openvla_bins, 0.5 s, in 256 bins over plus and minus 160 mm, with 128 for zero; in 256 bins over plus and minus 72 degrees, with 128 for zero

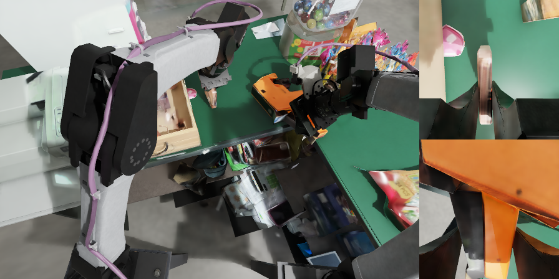R 269 -43 626, -25 6 97, 82 -52 25, 56. L 1 -157 646, -16 -9 98, 95 -29 13, 14. Camera 571, -3 -45 -89

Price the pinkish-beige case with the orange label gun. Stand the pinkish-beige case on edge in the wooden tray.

127 128 125 131 132 125 44 127 118 110 128 129 130 0
